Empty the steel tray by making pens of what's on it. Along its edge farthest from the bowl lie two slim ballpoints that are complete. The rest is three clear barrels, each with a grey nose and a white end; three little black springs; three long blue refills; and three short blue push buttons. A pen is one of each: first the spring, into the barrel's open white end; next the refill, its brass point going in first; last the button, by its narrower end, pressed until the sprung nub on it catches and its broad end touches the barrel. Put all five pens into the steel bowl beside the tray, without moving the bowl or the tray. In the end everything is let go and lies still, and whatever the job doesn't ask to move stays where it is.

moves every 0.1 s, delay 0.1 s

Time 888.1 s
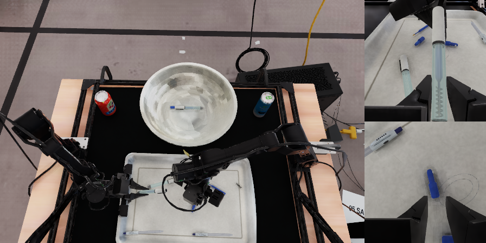C564 R512746287486588455413511548017 L469738293594533499499501400013

R501507499496487508500
R500505499497491506500
R500504500498494504500
hold
hold
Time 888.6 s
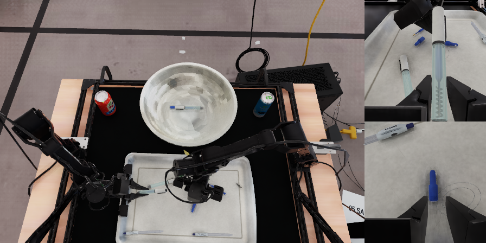C564 R511748286485583447405504532017 L469738293594533499499501400013

hold
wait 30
R500503497500500500505
R500508494501499499505
R499509493
R498508496
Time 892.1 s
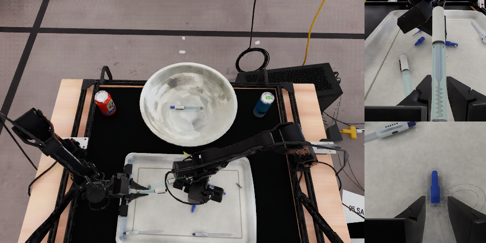C564 R512751285486584447405504530022 L469738293594533499499501400013

R499508499
R499506501
R500505500
R500506500
R500506500
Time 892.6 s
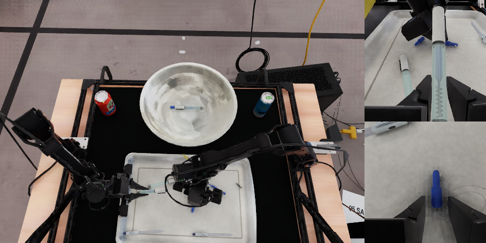C564 R511754284487584447405504530022 L469738293594533499499501400013

R499504501
R500502501
R501502501500500500478
R500502500500500500478
R500502501500500500489
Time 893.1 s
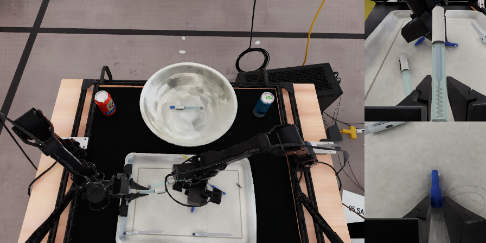C564 R511754284485583446405503530011 L469738293594533499499501400013

R501501500500500499490
R501502501500500499490
R500501500500500500490
R500495500
R501490501
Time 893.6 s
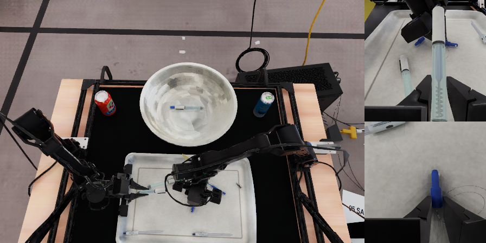C564 R511754284486583446405503530011 L469738293594533499499501400013

R500486500
R498483499
R498488499
R499495500
R499498500
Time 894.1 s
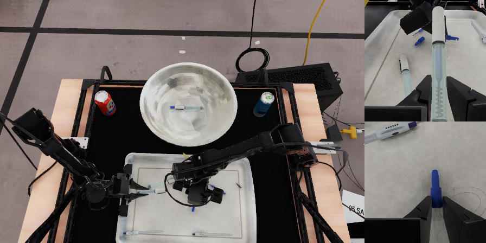C564 R512750285487584447405504530011 L469738293594533499499501400013

R499497499
R499498500
R498497500
R499498500
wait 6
R500500500500501499490
R500498500501504497490
R499496501502507495490
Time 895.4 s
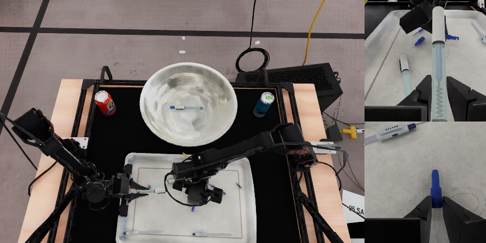C564 R511750285486584447405504531010 L469738293594533499499501400013

R500495501503510492490
R500493502504514490490
R501491502506517489490
R501489503507520488490
R503488504507522488490
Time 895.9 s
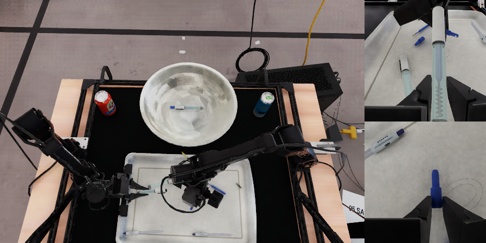C564 R511746285489589456416515552010 L469738293594533499499501400013

R504486504507523488490
R505485506508524488490
R505482505509525489490
R507482506509526490490
R507481507509526492490
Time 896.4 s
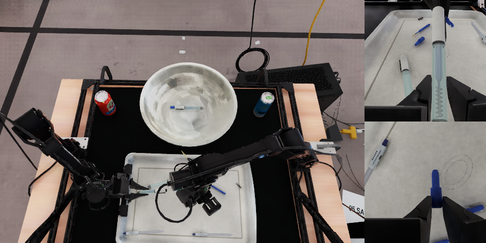C564 R513738287493596474447518583010 L469738293594533499499501400013

R508481507509525493490
R508481508509523495490
R508482508508522496490
R508484507507520497490
R507485506507517498490
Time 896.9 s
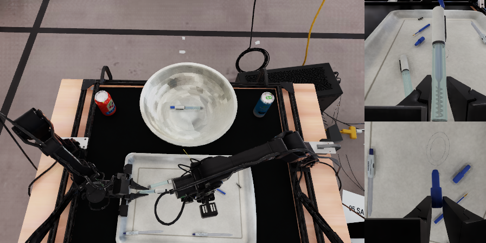C564 R517729290495600492485507599010 L469738293594533499499501400013

R506489506506513499490
R504491504504509500490
R502495503502506500490
R501497501501503500490
hold
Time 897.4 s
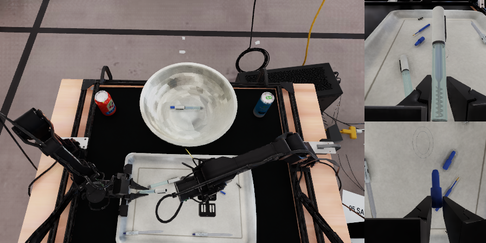C564 R519724292496600501502499600010 L469738293594533499499501400013

hold
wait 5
L507499499
L524499496
L545498494
L558499497
